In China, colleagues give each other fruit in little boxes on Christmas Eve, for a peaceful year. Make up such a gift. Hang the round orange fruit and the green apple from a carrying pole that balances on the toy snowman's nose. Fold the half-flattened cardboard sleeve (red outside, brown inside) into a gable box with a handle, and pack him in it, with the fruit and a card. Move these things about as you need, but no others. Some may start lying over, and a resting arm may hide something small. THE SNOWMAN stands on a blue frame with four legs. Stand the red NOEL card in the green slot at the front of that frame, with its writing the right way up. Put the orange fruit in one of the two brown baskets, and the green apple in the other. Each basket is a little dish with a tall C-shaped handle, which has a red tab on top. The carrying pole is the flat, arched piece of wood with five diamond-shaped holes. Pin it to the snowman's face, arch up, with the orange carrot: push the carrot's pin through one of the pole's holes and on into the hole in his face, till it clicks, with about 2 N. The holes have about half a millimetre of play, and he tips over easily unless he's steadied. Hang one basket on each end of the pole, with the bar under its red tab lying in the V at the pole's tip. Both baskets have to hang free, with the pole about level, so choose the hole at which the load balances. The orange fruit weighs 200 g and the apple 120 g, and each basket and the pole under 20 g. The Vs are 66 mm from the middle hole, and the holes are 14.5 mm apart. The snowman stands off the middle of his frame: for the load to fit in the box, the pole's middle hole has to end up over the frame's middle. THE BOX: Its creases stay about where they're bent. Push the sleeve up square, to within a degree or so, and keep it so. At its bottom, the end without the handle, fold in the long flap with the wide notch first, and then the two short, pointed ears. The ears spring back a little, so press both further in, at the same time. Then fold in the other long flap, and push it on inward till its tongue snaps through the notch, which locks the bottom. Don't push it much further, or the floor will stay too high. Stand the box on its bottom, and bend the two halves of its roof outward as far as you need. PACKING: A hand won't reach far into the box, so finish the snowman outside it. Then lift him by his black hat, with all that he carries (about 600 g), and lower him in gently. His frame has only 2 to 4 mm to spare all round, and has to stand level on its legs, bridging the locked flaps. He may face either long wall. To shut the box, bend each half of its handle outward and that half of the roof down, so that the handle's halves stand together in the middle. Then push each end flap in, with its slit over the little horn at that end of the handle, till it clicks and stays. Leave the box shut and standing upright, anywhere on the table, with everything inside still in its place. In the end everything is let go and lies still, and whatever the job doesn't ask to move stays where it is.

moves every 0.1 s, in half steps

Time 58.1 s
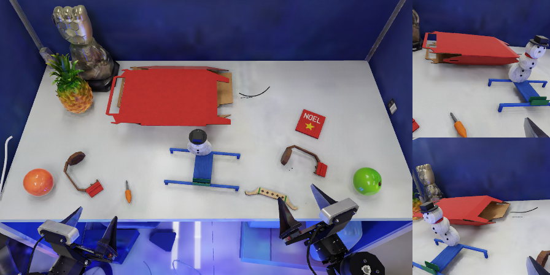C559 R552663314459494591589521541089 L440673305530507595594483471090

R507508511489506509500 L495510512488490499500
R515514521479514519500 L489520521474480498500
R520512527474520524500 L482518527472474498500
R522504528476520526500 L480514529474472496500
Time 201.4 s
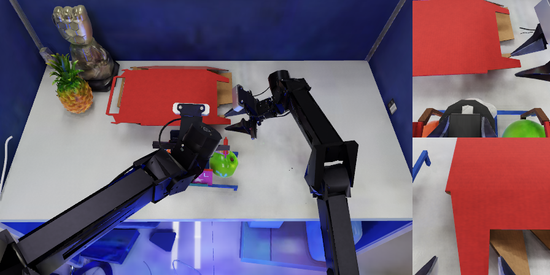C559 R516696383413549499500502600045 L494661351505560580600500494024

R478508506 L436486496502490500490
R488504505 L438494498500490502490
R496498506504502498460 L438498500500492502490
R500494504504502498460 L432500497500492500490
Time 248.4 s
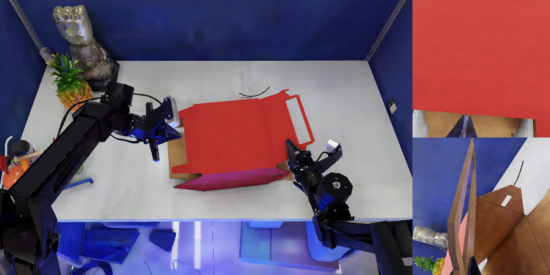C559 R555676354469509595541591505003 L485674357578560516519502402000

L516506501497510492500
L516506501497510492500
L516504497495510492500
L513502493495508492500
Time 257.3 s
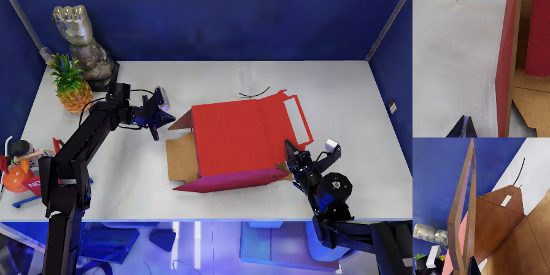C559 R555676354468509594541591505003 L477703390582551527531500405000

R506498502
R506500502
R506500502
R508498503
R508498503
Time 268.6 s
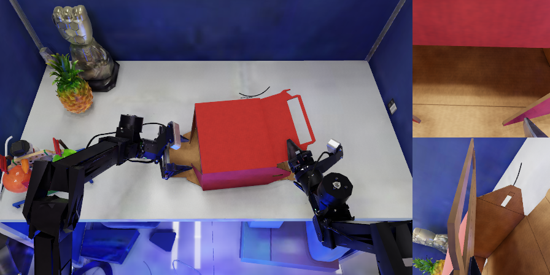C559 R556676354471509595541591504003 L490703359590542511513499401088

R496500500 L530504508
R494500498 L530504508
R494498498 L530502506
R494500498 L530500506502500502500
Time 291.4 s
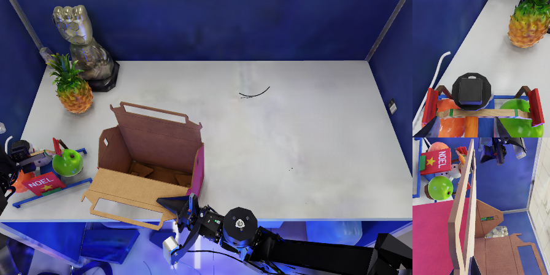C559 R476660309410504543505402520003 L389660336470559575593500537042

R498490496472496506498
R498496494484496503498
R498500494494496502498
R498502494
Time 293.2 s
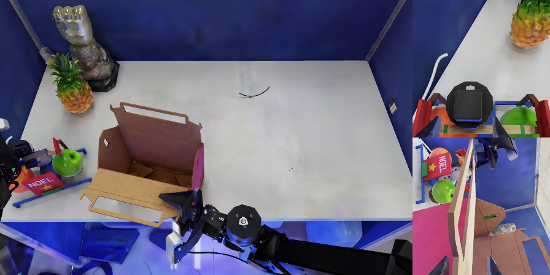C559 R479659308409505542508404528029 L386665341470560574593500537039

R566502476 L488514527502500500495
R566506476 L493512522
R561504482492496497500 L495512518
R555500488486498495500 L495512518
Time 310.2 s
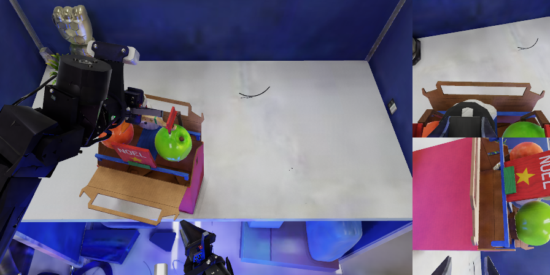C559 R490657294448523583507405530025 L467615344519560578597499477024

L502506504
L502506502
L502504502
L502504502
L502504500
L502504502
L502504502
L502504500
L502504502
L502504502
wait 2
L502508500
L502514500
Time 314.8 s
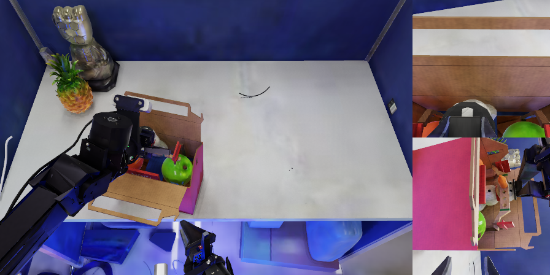C559 R490657294448523583507405530025 L467648344518561577597500477024

L502536504
L502536502
L502536502
L502536502
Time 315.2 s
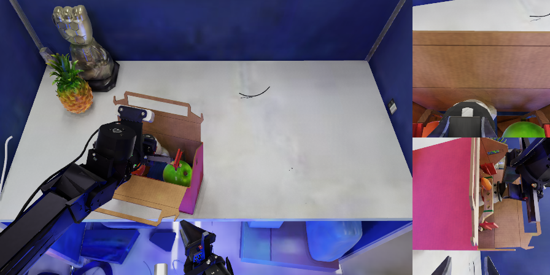C559 R490657294448523583507405530025 L467655343518561577597500477024

L502536502
L502518502
L502516504
L502518504
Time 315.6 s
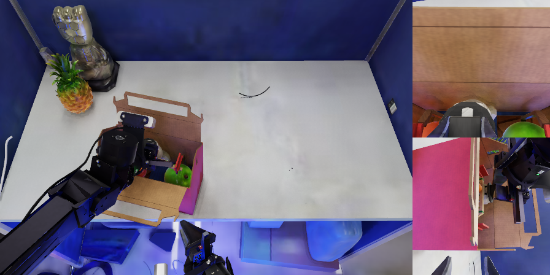C559 R490657294448523583507405530025 L467661344519560578597500477024

L500524502
L500522500
L502518502
L504514504
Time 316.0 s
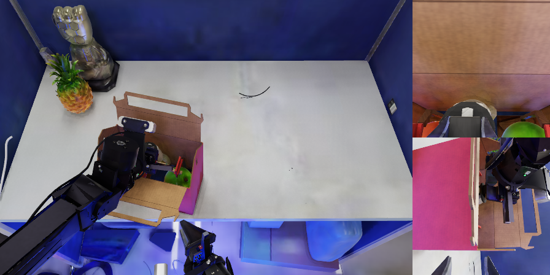C559 R490657294448523583507405530025 L466665343519560578597500477024

L502514504
L502518502
L502520502
L502514502
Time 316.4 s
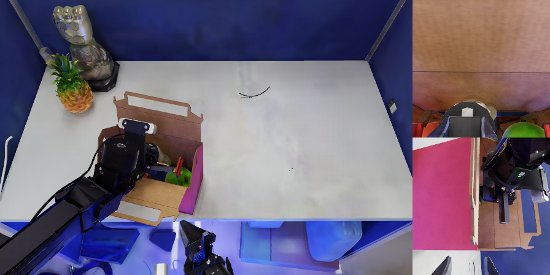C559 R490657294448523583507405530025 L466666344519559578597500477024

L502512500
L502512500
L502512500
L502512500
L502512500
L500512500
L500512498
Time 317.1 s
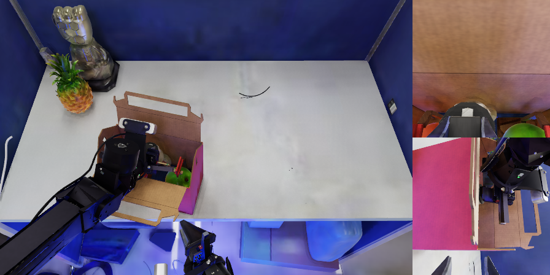C559 R490657294448523583507405530025 L467666344519559579597500477024

L500512498
L500510498
L500510498
L500510496
L500510496
L500510496
L500510496
L500510496
L500510496
L500512496
L500514496
L498512498
L498512498
L498512496
L498512496
L498512496
L498512496
L498512496
L498512496
L498512496
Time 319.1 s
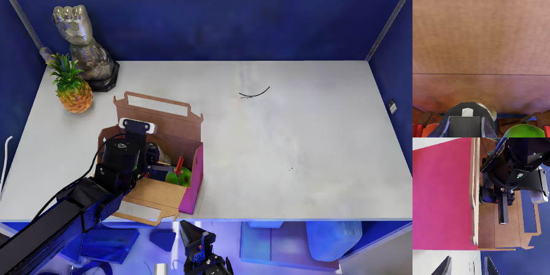C559 R490657294448523583507405530025 L467666344519558579597500477024

L500510496
L500510496
L498512496
L498510496
L500510496
L498510496494500502521
L498512496494500502521
L498512496496502502517
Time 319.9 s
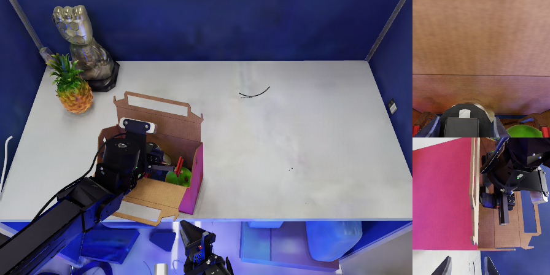C559 R490657294448523583507405530025 L467667345520558579597498477042

L496510496496500504500
L496510494496500506500
L496510494496500506500
L494512494494500506500
L494510494496500506500
L496510494496500506500
L496510494496500506500
L494510494496500506500
L494510494496500506500
L496510494496500506500
L496510494496500506500
L494510494496500506500
L494510494494500506500
L494510494494500504500
L496510494496502504500
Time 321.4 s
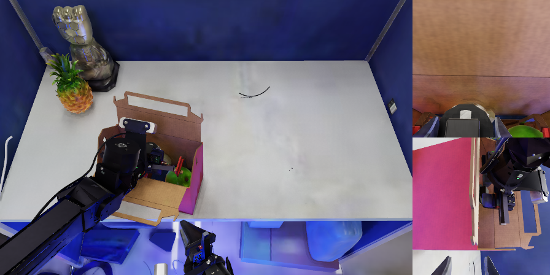C559 R490657294448523583507405530025 L467667345520558579597498477043

L496510494496502506500
L496510494496500506500
L495492492496500506500
L495474490496500506500
L493462487496500504500
L493460485496500504500
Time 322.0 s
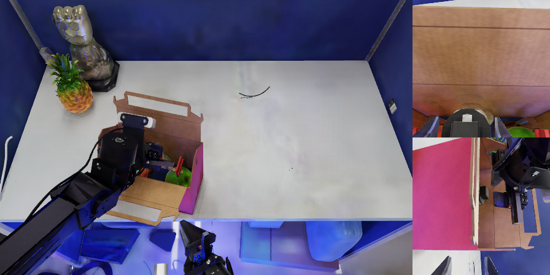C559 R490657294448523583507405530025 L467660344520558579597498477043

L491460479494500506500
L490456473494502506500
L485448457496500506500
L482442445494500506500
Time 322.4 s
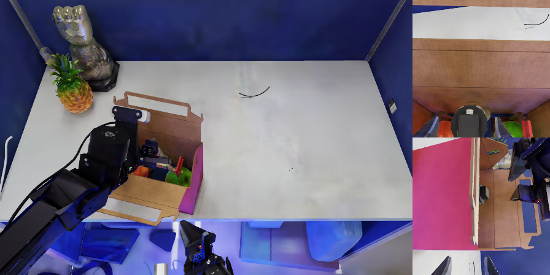C559 R490657294448523583507405530025 L466649340521558579597498476043

L463452449494510506500
L445468456495520508500
L434496471495532510496
L433512485497542508500
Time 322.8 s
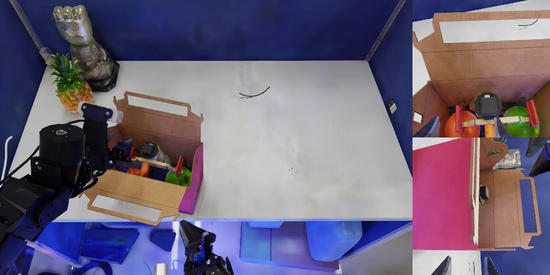C559 R490657294448523583507405530025 L455641335529557577594498466042

L434526496495546508483
L440528496495548508484
L444530500498550506477
L446530502500550504484
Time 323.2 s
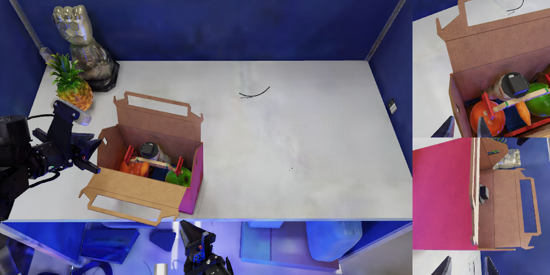C559 R490657294448523583507405530025 L442644337544558569584499446019

L472520496498534502491
L476520496498532502489
L470520502500534500490
L468526504496532500500
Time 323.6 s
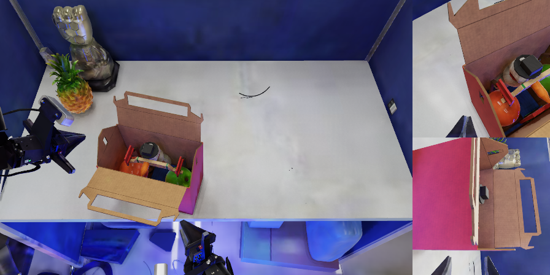C559 R490657294448523583507405530025 L432649341557558558571501430000

L482524501496528498500
L490518499498524498500
L492516497498518498500
L494512496498516498500
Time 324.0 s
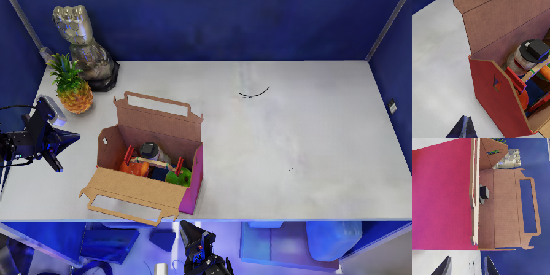C559 R490657294448523583507405530025 L428652343562558552563502422000

L496508496496514496500
L498510494496512496500
L501508492496510496500
L500506494496510494500
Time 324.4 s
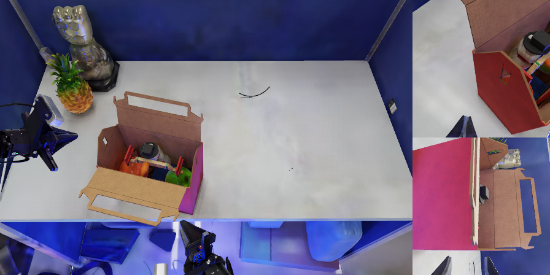C559 R490657294448523583507405530025 L426654345565558549559503419000

L500506494496510494500
L505504492494508494500
L509500489496506496500
L511498487496506494500
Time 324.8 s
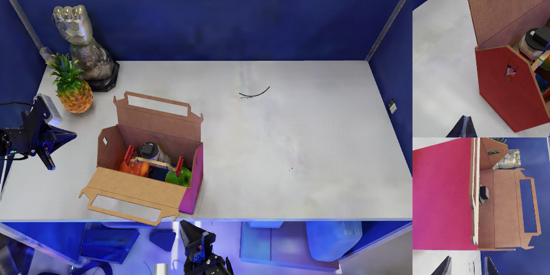C559 R490657294448523583507405530025 L425655346566558547557503418000

L511498487496504494500
L509498487494504494500
L509498487494504496500
L509498487494504496500
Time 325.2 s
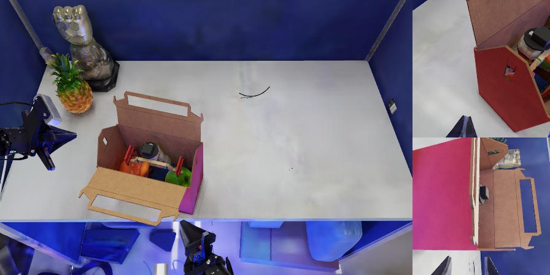C559 R490657294448523583507405530025 L425655345566558547556502417000

L509498489496504494500
L509500489496502494500
L509500489496502494500
L509498487494504496500
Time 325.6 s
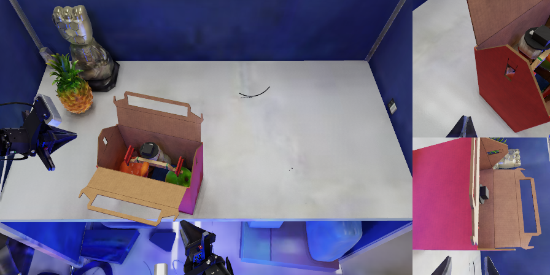C559 R490657294448523583507405530025 L425655346566558547556503417000

L511496487494504496500
L511498487494502494500
L509500487494502494500
L509500489496502496500
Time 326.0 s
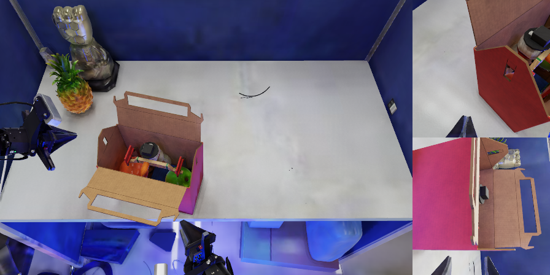C559 R490657294448523583507405530025 L425655345566558547556503417000

L509498489496504496500
L509498487496504496500
L509498487494502494500
L509498487494502494500
L509498487494502494500
R478500505502502500500 L509498487494502496500
R455500511506502498500 L511498487494502496500
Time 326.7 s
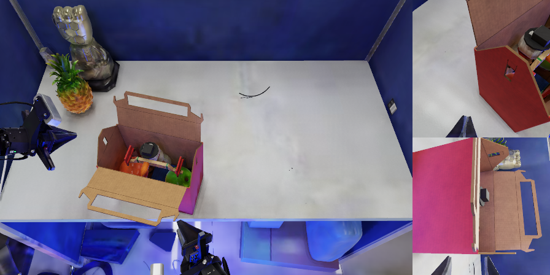C559 R489657294449523583507405530025 L425655346566558547556503417000

R449498515506502498500 L509498487494502496500
R453496515 L509498487494502496500
R457496513 L509498487496502496500
R459498511 L509498487496502496500
